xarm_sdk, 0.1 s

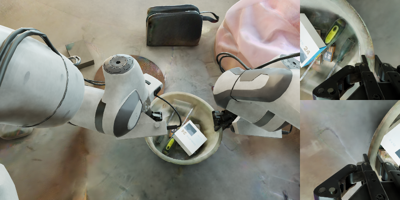R 383 -238 100, -3 21 -98, -13 97 21, 16. L 345 10 98, 3 -21 -98, -15 97 -21, 17. Camera -14 -1 859, 53 1 -85, 11 -99 6
right.set_servo_cartesian([382.9, -238.2, 100.0, 167.7, -0.2, -172.5])
right.set_gripper_position(158)
left.set_servo_cartesian([345.0, 9.8, 97.6, -168.0, -0.1, -171.4])
left.set_gripper_position(166)

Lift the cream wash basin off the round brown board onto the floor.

right.set_servo_cartesian([379.8, -239.8, 90.6, 168.0, 0.0, -171.4])
right.set_gripper_position(0)
left.set_servo_cartesian([342.1, 9.0, 88.5, -167.9, -0.3, -172.0])
left.set_gripper_position(0)
